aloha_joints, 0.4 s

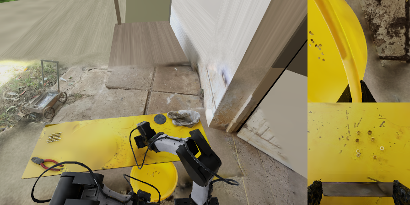R joints 40 102 56 -6 7 11, 351 26 54, 55 27 -79, 43 -90 -1, 77. L joints -94 88 23 -14 -25 18, 53 17 -34, 40 -20 -90, -85 30 -44, 8. Camera -101 -18 868, 67 -2 -74, -3 -100 0
[-1.643, 1.543, 0.393, -0.236, -0.436, 0.316, 0.08, 0.691, 1.785, 0.973, -0.108, 0.127, 0.192, 0.82]

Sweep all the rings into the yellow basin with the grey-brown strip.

[-1.643, 1.543, 0.393, -0.236, -0.436, 0.316, 0.00, 0.685, 1.840, 1.082, -0.197, 0.186, 0.247, 0.40]
